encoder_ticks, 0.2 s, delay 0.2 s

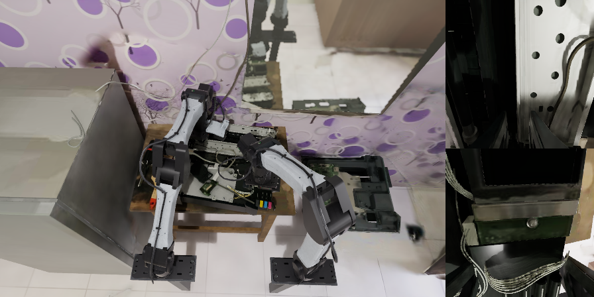R joints 31 98 73 -70 6 40, 255 -98 91, -1 -12 -99, -16 -98 13, 74. L joints -12 139 132 -81 0 86, 470 128 83, 5 -1 -100, -99 14 -5, 22. Camera -136 25 965, 53 2 -84, 3 -100 -1
2398,3166,2883,1255,2114,2501,74,1908,3626,3555,1129,2046,3025,22

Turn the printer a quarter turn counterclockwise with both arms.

2400,3168,2883,1255,2109,2497,72,1902,3630,3551,1128,2043,3019,22
